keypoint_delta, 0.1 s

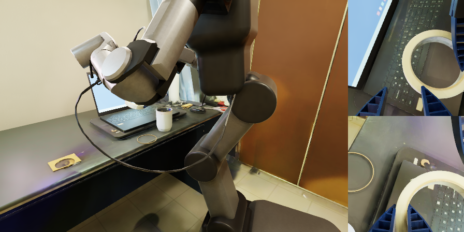R -139 254 841, -52 74 -43, -84 -33 43, 12. L -231 197 824, 6 68 73, 87 33 -37, 39. Camera 378, 0 35 94, 100 0 0

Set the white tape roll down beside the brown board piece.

R497500496489495505510503494 L500498503498500502507502500
